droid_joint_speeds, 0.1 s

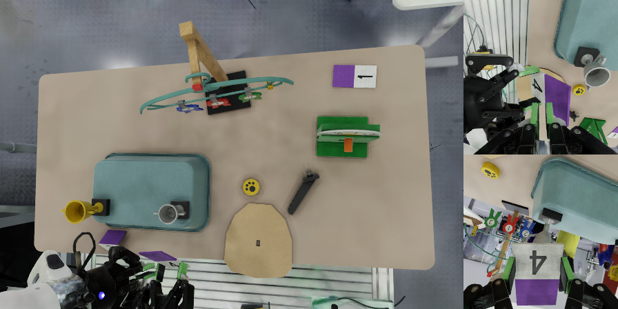R joints 38 -16 43 -137 -59 121 -82, 245 53 202, 84 1 -54, -18 95 -27, 61. L joints -46 -35 0 -135 -12 111 -140, 258 74 277, -2 -26 -97, 98 17 -7, 11. Camera 467 -210 860, 5 19 -98, 1 -98 -19

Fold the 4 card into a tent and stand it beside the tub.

[0.00, 0.00, 0.00, 0.00, 0.01, 0.01, -0.01, 0.76, 0.05, 0.15, 0.07, -0.01, 0.01, 0.16, 0.13, 0.87]
